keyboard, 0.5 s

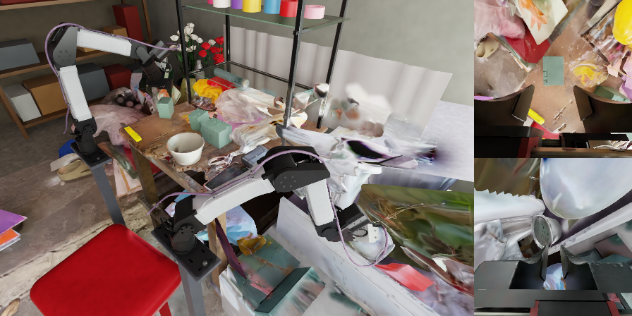R 347 779 614, 51 63 59, 0 69 -73, 27. L -348 520 1158, 6 80 60, 99 0 -11, 87. Camera 881, 0 61 79, 100 0 0

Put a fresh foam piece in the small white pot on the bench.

R> d1 f1 s1 x1 L> d1 f1
